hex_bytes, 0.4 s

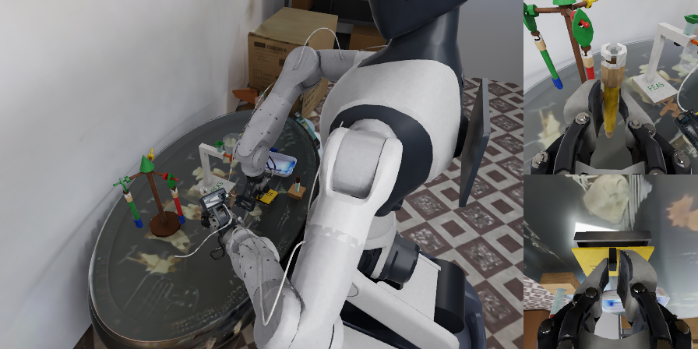R -7 913 847, 11 98 17, -85 0 53, 8. L -163 721 636, -60 3 80, 80 0 60, 16. Camera 958, 0 69 72, 100 0 0

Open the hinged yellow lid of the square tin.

73080274B7F5B717F5FFF800800800800800800FFF
